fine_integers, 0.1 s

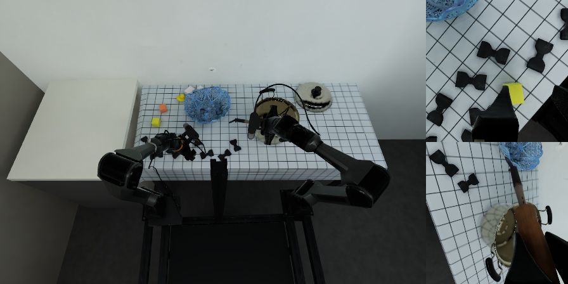R 262 -155 254, 58 10 -81, 81 -17 56, 30. L 241 159 84, 26 -29 -92, -79 -62 -3, 60. Camera -197 43 1008, 46 1 -89, -3 -100 -2
26173,-15525,25418,20508,17863,7518,2973,24095,15901,8371,26440,-12936,5530,5971

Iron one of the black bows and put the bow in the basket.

26400,-14455,26949,18899,19522,7652,0,23961,14164,7403,25729,-14816,4233,5740
